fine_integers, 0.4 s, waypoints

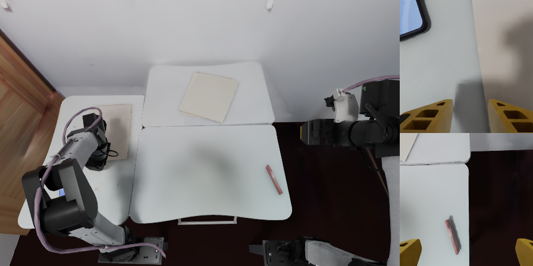R 306 -289 295, 50 4 -87, 4 -100 -2, 80. L 298 451 39, -3 42 -91, 100 -2 -4, 30. Camera 29 35 802, 47 2 -88, 3 -100 -1
30611,-28930,29549,-30018,-580,-8029,8036,29761,45113,3876,-20017,-19407,-3937,2959

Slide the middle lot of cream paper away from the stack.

34598,-25600,27346,-29612,-220,-7907,6560,30431,44008,10626,-21861,-17819,-5057,2990
